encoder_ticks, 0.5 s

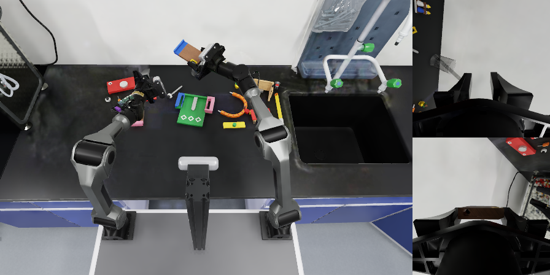R joints 18 128 -122 68 33 -84, 577 1 326, 66 72 -23, -75 61 -24, 64. L joints -11 105 -67 -11 -22 81, 541 200 261, 97 -13 -19, 22 28 94, 29. Camera -199 -12 1038, 50 -2 -87, -1 -100 2
2250,3503,658,2826,2418,1087,64,1918,3243,1285,1927,1797,2971,29

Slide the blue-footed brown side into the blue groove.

2242,3502,665,2864,2436,1089,23,1879,3283,1284,2110,1562,2996,28
